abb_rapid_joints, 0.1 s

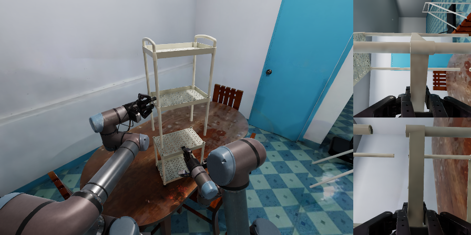R joints 117 -68 142 -254 -94 -90, 422 40 295, 92 40 0, 1 0 -100, 27. L joints 79 -110 118 -187 -126 -89, 445 195 625, 69 -73 0, 0 0 -100, 27. Camera -310 68 1005, 84 1 -54, 1 -100 -1
T_ROB_R: MoveAbsJ [117.2,-68.0,142.0,-254.1,-93.9,-89.7], vmax, fine, tool0;
T_ROB_R: g_MoveTo 27.1;
T_ROB_L: MoveAbsJ [78.8,-110.4,117.7,-187.0,-125.9,-89.0], vmax, fine, tool0;
T_ROB_L: g_MoveTo 27.1;

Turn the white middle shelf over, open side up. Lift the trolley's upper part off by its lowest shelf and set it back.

T_ROB_R: g_MoveTo 0.0;
T_ROB_L: MoveAbsJ [78.7,-110.8,105.7,-174.7,-125.9,-89.0], vmax, fine, tool0;
T_ROB_L: g_MoveTo 0.0;
